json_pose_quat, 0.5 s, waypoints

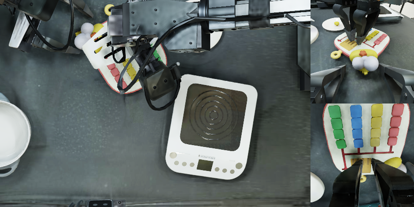R 2 -36 34, 1 5 -100, -51 86 4, 13. L 13 36 18, -34 -81 -47, -93 37 4, 62. Camera -114 -1 884, 0 -11 -99, 0 -99 11
{"right": {"position": [0.002, -0.036, 0.034], "rotation": [0.012, -0.264, 0.964, 0.024], "gripper": 0.013}, "left": {"position": [0.013, 0.036, 0.018], "rotation": [0.435, 0.491, -0.703, 0.275], "gripper": 0.062}}

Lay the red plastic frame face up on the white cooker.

{"right": {"position": [0.001, -0.037, 0.031], "rotation": [0.012, -0.264, 0.964, 0.023]}, "left": {"position": [0.007, 0.026, 0.019], "rotation": [0.435, 0.489, -0.705, 0.273], "gripper": 0.058}}
